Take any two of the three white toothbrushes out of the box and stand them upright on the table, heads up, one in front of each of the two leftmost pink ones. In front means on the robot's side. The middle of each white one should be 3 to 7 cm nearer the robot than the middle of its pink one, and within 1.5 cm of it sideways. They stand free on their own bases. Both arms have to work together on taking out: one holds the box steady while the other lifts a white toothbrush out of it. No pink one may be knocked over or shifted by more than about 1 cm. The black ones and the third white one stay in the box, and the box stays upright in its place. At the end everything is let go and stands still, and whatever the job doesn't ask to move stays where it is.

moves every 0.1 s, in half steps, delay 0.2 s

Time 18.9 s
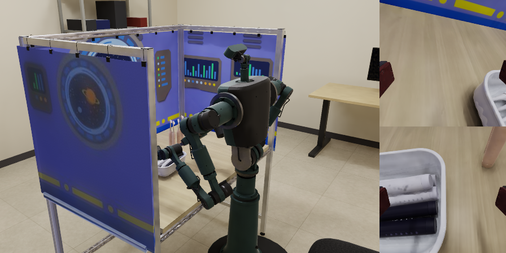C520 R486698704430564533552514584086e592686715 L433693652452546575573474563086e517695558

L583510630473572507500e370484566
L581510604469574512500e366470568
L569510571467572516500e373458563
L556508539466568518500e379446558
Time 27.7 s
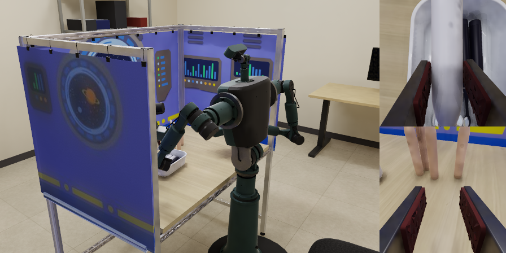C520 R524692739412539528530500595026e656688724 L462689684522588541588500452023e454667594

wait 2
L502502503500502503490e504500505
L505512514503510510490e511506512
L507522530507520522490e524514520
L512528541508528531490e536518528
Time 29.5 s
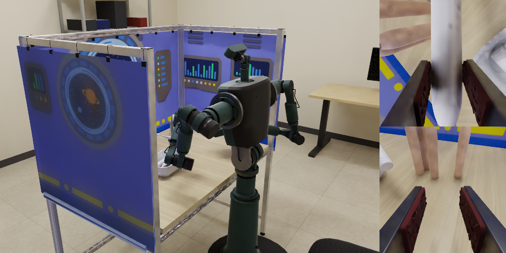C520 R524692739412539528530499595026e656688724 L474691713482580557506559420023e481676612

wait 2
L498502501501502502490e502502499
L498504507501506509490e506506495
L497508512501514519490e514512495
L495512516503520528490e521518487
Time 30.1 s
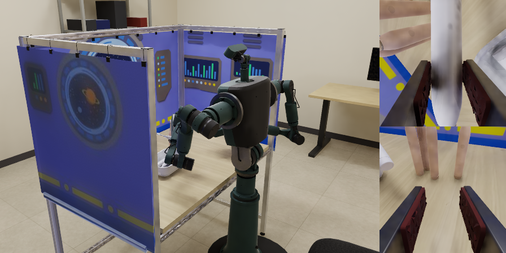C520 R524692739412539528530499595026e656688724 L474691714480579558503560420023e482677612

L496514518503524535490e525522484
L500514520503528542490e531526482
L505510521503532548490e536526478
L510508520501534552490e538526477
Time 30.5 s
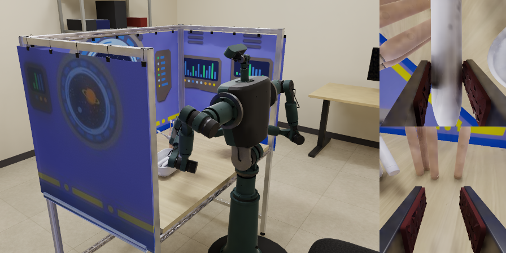C520 R524692739412539528530499595026e656688724 L473693718472571564472558423023e487680609

L514504519500534554490e538524477
L522500516497534557490e538522477
L528498514496532555490e539520479
L532494514498530551490e536518478
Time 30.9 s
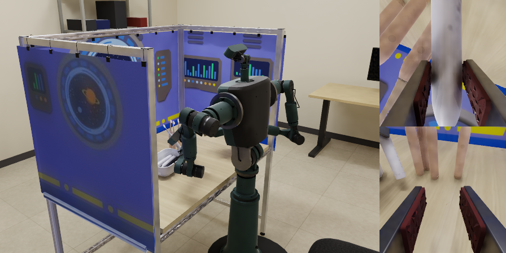C520 R524692739412539528530499595026e656688724 L476694722462558573432537436023e494685604

L533494511497526547490e533516481
L530494508497522540490e528512484
L525496507498516528490e519508489
L515498504499508516490e511504495
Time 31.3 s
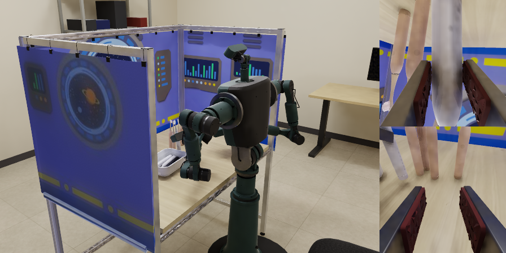C520 R524692739412539528530499595026e656688724 L482692725460545580413507452023e501689601

L507500500499504506490e505502496
hold
hold
hold
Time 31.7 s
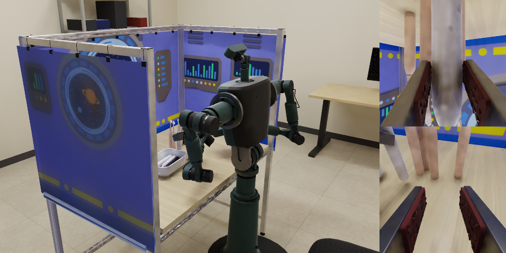C520 R524692739412539528530499595026e656688724 L484692725460543581411501455023e503689600

hold
L498502507
L494504512
L494506512e539500506
L495504511e554500505
L499506508
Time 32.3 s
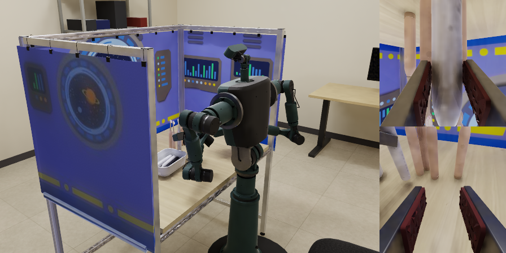C520 R524692739412539528530499595026e656688724 L483692727460542581410500456023e504689600

L499504508
L496502508498500501490e538496507
L496502508e550496508
L498506507
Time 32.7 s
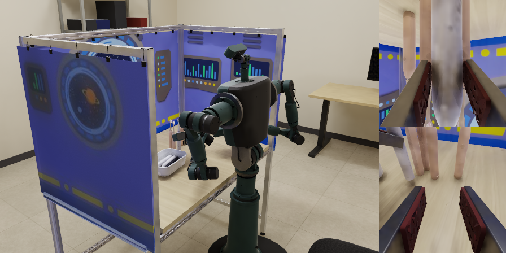C520 R524692739412539528530499596026e656688724 L482694729460543581410499455023e511689602

L499504506
L498502507
L496502508e533494508
L496500505e540492508
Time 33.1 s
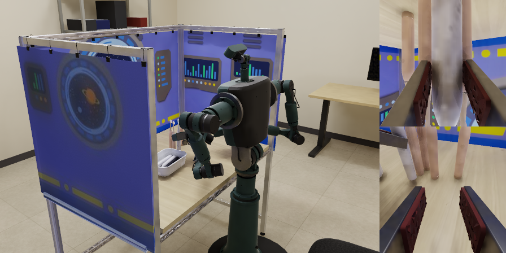C520 R524692739412539528530499596026e656688724 L483695730460543581410500455023e517688603

L500506503
L500508503
L498504504
L496504505e516494505
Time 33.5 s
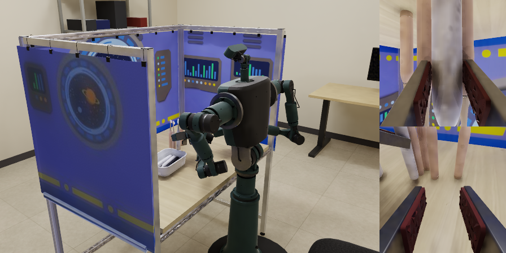C520 R524692739412539528530499596026e656688724 L482696731460543581410500455023e521687604

L498502504e518496504
hold
hold
hold
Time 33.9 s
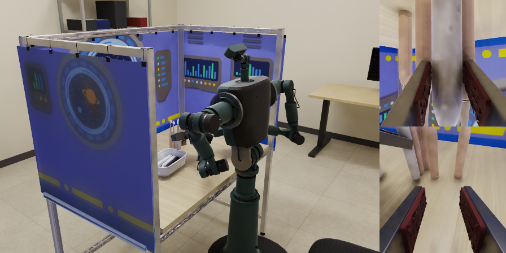C520 R524692739412539528530499596026e656688724 L481696732460543581411500455023e522687605

L502506499
L503514498
L502514499
L500510500
L500506500
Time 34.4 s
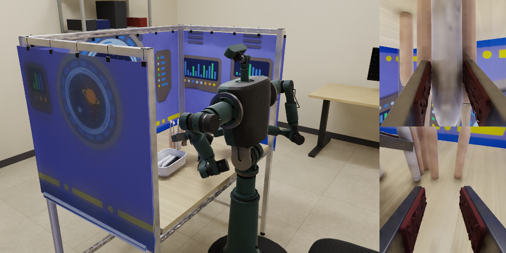C520 R524692739412539528530499596026e656688724 L482697732460543581411500455023e523687604

L500504500e516496501
L500504500500500500516e516496501
L500502500499500498516
L500500500499500498510
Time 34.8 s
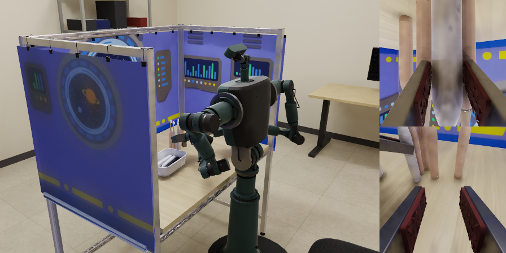C520 R524692739412539528530499596026e656688724 L482698732460543581410500455028e524687604

hold
hold
hold
L504492492
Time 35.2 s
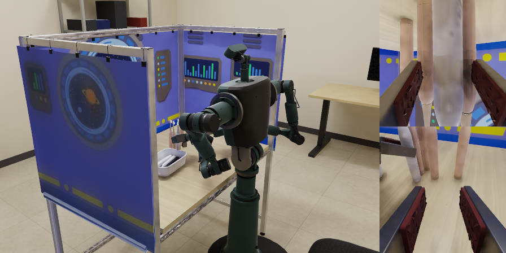C520 R524692739412539528530499596026e656688724 L482699732460543581410500455038e525687604

L507482485
L508478484
L508480484
L508482484
L508482484
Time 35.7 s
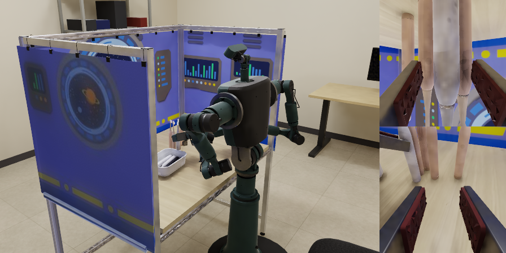C520 R524692739412539528530499596026e656688724 L483694729460543581411500455038e526687603

L508480484
L506488491
L506490491
L508482487
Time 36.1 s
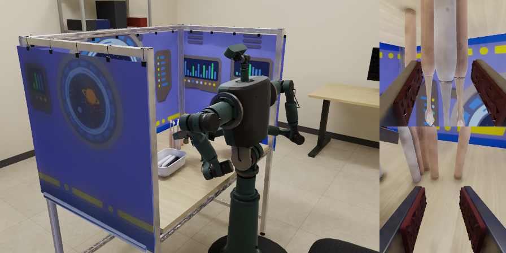C520 R524692739412539528530499596026e656688724 L485690726460543581411500455038e527688601

L508480484e492506493
L508480484e489506491
L508480484
L508480484
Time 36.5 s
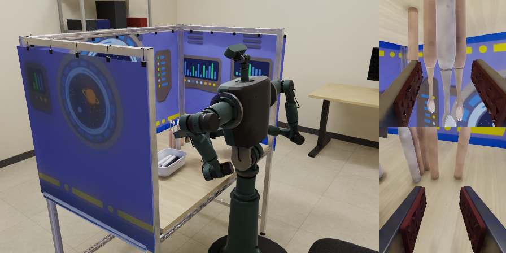C520 R524692739412539528530499596026e656688724 L486687723460544581411500455038e528688600

L508480484
L506488491
L503498498
Le489504498
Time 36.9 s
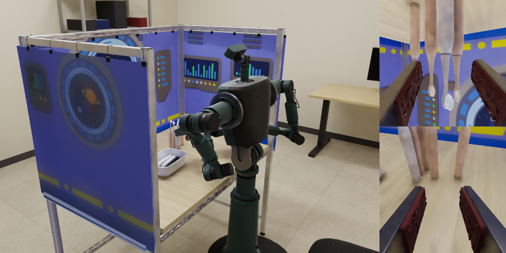C520 R524692739412539528530499596026e656688724 L488682720460543581410501456038e527688599

Le489502498
hold
hold
hold
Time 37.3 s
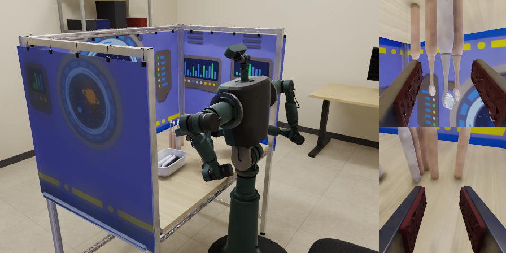C520 R524692739412539528530499596026e656688724 L488683720460543581411500455038e527689599

L494502499500498497500e496500501
L484506495500492490500e494498505
L470514490499484481500e488496511
L458520486499478471500e485494516
L450522482500472463500e481492521
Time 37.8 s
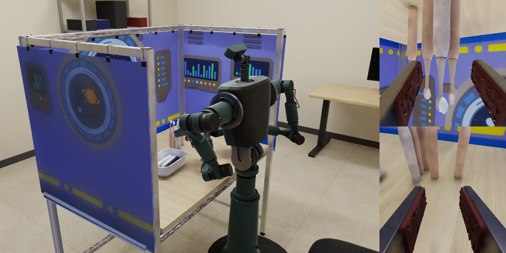C520 R524692739412539528530499596026e656688724 L485685719459547578414507450038e525688601

L447526475500466456500e476490525
L446526470501462450500e474488529
L449522468501458447500e474486532
L457520465500456446500e472482533
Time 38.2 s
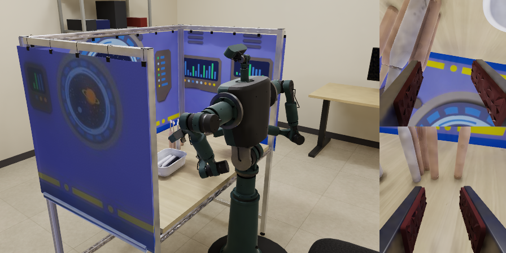C520 R524692739412539528530499596026e656688724 L473691713459562567437533430038e521686606

L466516463502454444500e472480533
L473510463502450444500e472478533
L483504463500452446500e472476536
L494498465498454447500e473474534
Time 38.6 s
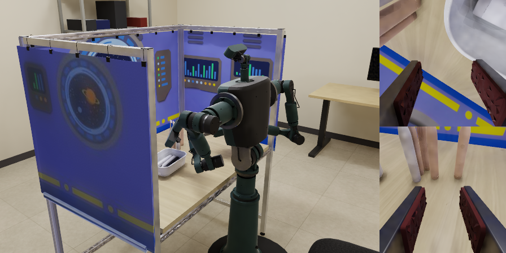C520 R524692739412539528530499596026e656688724 L466695705467578553485551415038e515682613

L502492466497456448500e474474532
L506486468497460452500e477474529
L512484472497464458500e482476526
L514482475496468464500e484478522
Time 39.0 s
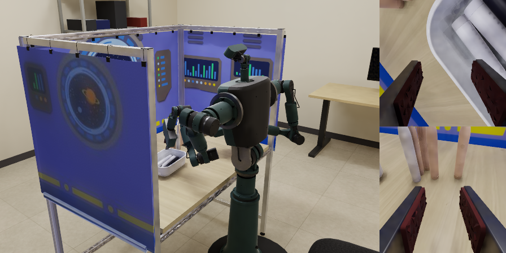C520 R524692739412539528530499596026e656688724 L466694697484589543534545418038e510677619

L513482478495474469500e487480519
L514484482495480476500e489484515
L511486487495486484500e493488510
L504492492499492491500e495492506
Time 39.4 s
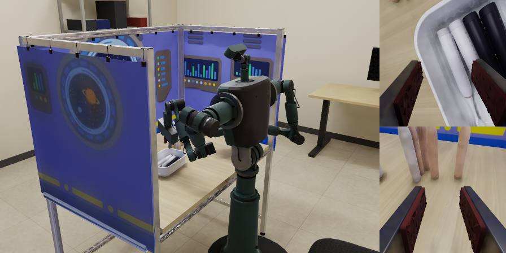C520 R524692739412539528530499596026e656688724 L469691692498593537560531426038e507673623

L500496497e498498501
hold
hold
hold
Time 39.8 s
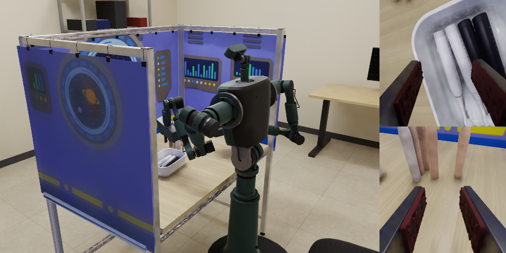C520 R524692739412539528530499596026e656688724 L470690691500593537564528428038e506672624

hold
L494508495499496496500e493500500
L477526482495488484500e478502494
L459540468493480473500e459504488
L448544459495474466500e450506482
L445536458497470465500e450504479
L451520467500472470500e455502483
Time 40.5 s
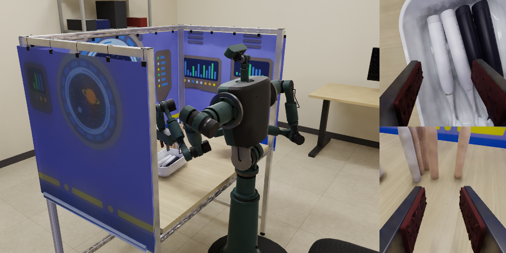C520 R524692739412539528530499596026e656688724 L462698685513593535577512438038e500672622

L467508479501482482500e472500488
L487502492501494494500e489500495
hold
hold
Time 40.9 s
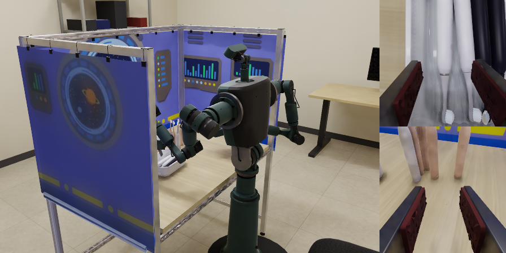C520 R524692739412539528530499596026e656688724 L455701680522590537586500449038e493673619

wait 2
R489508495496502498500e485506493
R465532483488508494500e450518479
R436552463480514490500e408528466
R410556437477516485500e370526454
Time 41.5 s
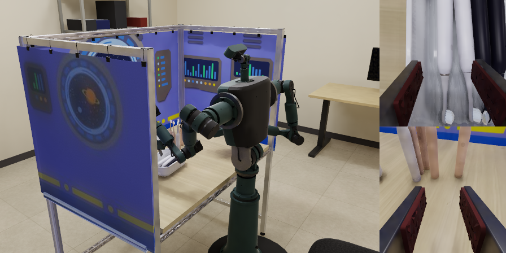C520 R521695737414542528532502595026e649690722 L455701680522590537586500449038e493673619

R396544415477516482500e345516447
R390518400481516484500e337498443
R396490395485514486500e342480442
R418470404492512489500e366466449
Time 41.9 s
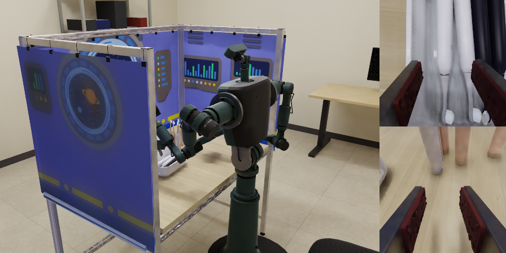C520 R500705720424558531545513588026e622692712 L455701680522590537586500449038e493673619

R440462425497508492500e398464458
R465472456499504496500e442476475
R487486482e479490491
R498496497
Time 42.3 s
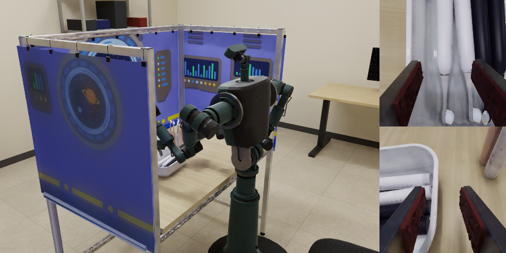C520 R486699704430563533552513585026e600688703 L455701680522590537586500449038e493673619

hold
hold
hold
R497508500 L501512502500500500490
R494518502 L501524502502502499490
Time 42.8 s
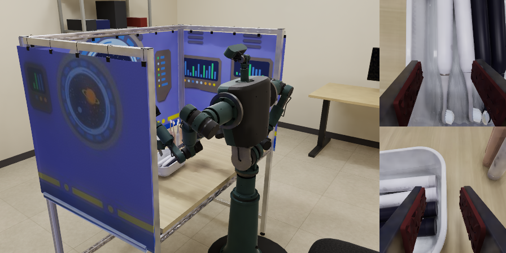C520 R486699704430564533552513584026e598687703 L455701680522590537586500449038e493673619

R494520502 L501528502502502499495
R493520500 L501528502
R493520500 L502528503500502500500
R496516501 L501522502
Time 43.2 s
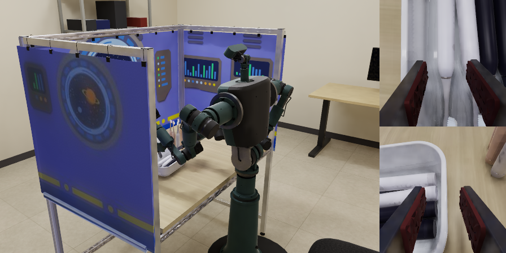C520 R485703704430564533552513584026e598687703 L455705681522590538586500449030e494675618

R497514500500500500490 L500522500
R497512500500500500490 L501526502
R498514501 L503528500
R500514500 L503528500
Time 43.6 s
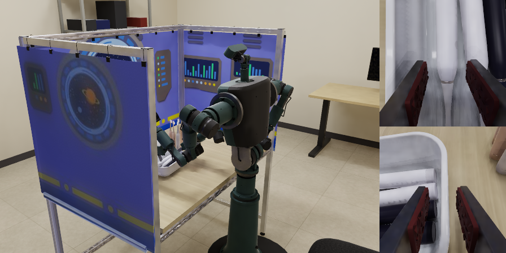C520 R484706704430564533552513584018e599687704 L456711681522590538586500448030e494676616

R500508500 L501518502
R500502500500500500489 L504516505
R500500500500500500489 L506520508
L509514516
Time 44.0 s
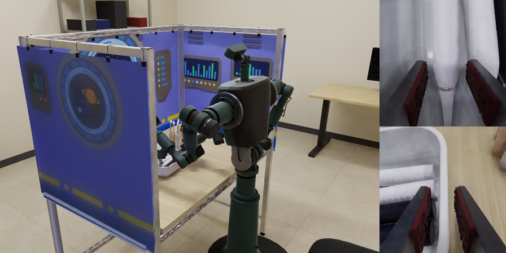C520 R484708704430564533552513584008e599687704 L456715682523590538586500448030e495677615

L513504521
L514500522
L508500514
R500500500500500500505 L502500503500500500471
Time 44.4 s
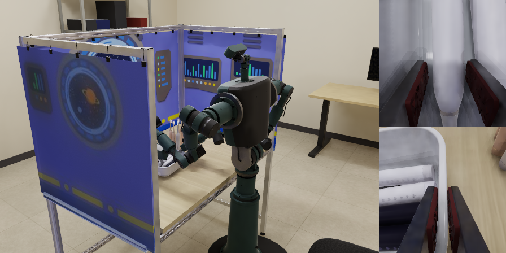C520 R484708704430564533552514584006e599687704 L458718685523590537585500448029e496677615

L500500500500500500471
L500500500500500500478
L500500500500500500478
L500500500500500500478
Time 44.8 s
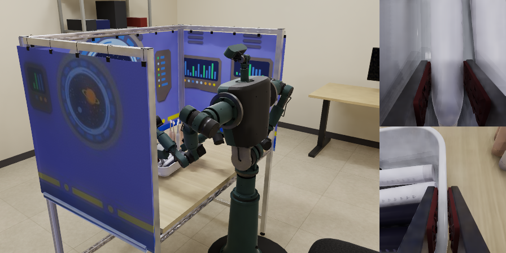C520 R484708704430564533552514584006e599687704 L459718686523590537585500448023e497677616

L500492500
L500484500
L500478500
L500474500
L500472500
L500472500
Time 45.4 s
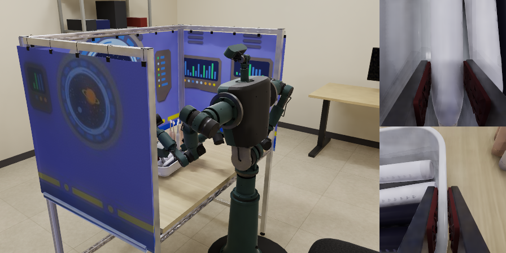C520 R484708704430564533552514584006e599687704 L459714686523590537585500448023e496676617

L498472501
L498472501
L500474500
L500474500
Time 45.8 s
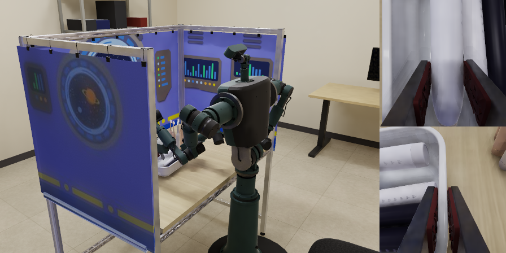C520 R484708704430564533552514584006e599687704 L459708686523590537585500448023e496674619

L498474501
L500472503
L500472500
L500472500
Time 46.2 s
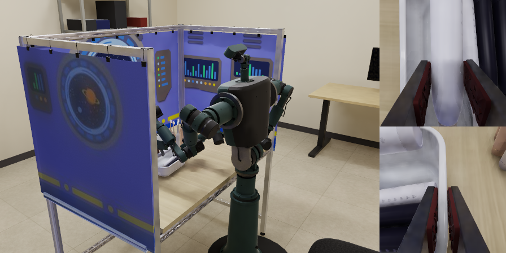C520 R484708704430564533552514584006e599687704 L459702686523590537585500448023e495672621

L500472500
L500474500
R500500500500500500520 L498476501
R500500500500500500520 L498478501
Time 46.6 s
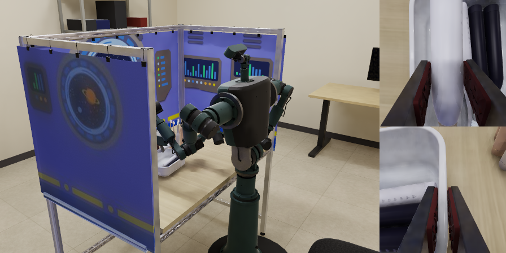C520 R484708704430564533552514584006e599687704 L459696686523590537585500448023e494670623

R500500500500500500509 L501478502
L501488502
R502494499 L500494500
R503486500 L500496500
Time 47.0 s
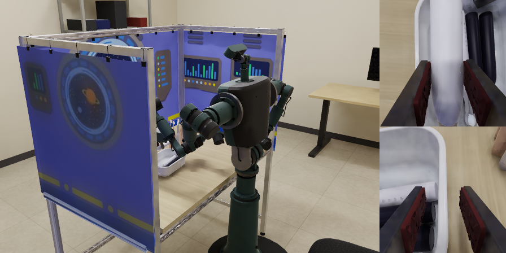C520 R484708704430564533552514584026e599687704 L459692686523590537585500448023e493668625

R504486502 L500496500
R504488499 L500496500
R503488500 L500496500
R503490500 L500496500
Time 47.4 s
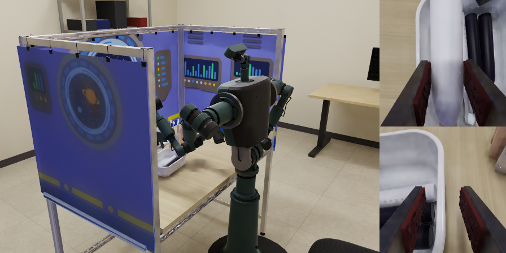C520 R485706704430564533552513584026e599687704 L459691686523590537585500448023e493667625

R502490499 L500496500
R502492499 L500496500
R503492500
R503492500 L500498500
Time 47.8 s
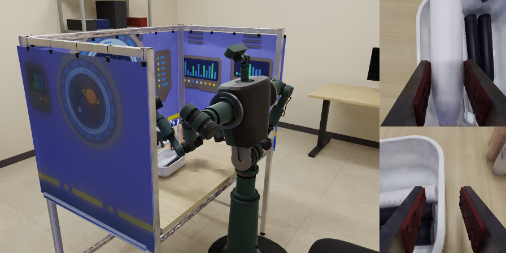C520 R485704704430564533552513584026e599687704 L459691686523590537585500448023e493667625

R502494499 L500496500
R500494500
R500494500
R503494500 L500498500
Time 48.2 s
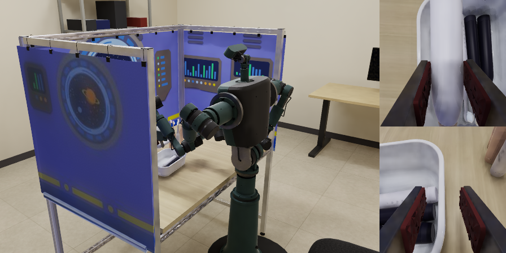C520 R485702704430564533552513584026e598687703 L459690686523590537585500448023e493667625

R503494500 L500496500
R502494499
R502492499 L500498500
R503494500 L500498500
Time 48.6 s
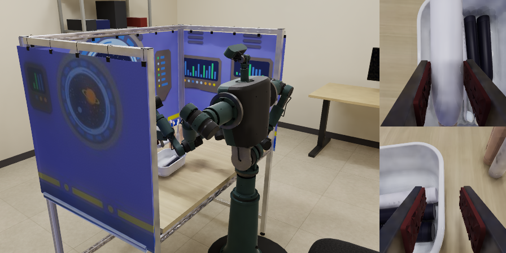C520 R486701704430564533552513584026e598687703 L459690686523590537585500448023e493667626

R501494502 L500496500
R500496500
hold
hold
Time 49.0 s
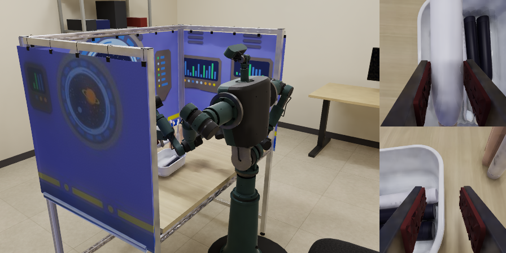C520 R486700704430564533552513584026e599687703 L459689686523590537585500448023e492666626

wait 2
R506504508e509504506
R521514529501500504500e534516520
R543524555506498508500e569528536
R564526574510496510500e598532550
R586520584513494511500e624528561
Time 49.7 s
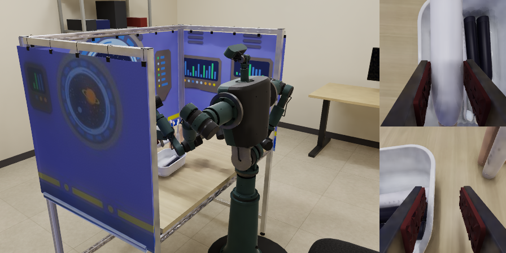C520 R491702710428561533551514585026e607690708 L459689686523590537585500448023e492666626

R600508583515490511500e641516568
R607490573517486513500e650500569
R607472558518484511500e647482569
R598460542518482511500e632468562
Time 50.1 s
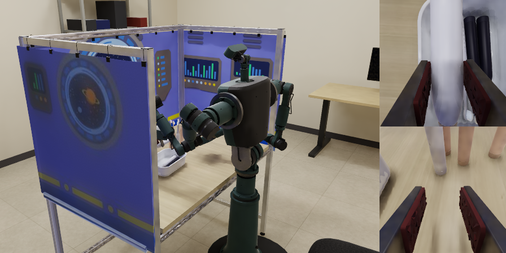C520 R511703727420550533543509590026e633692720 L459689686523590537585500448023e492666626

R582456527516482508500e613462553
R562462517514486505500e581464543
R536474506508492504500e547476527
R514492502e517490510
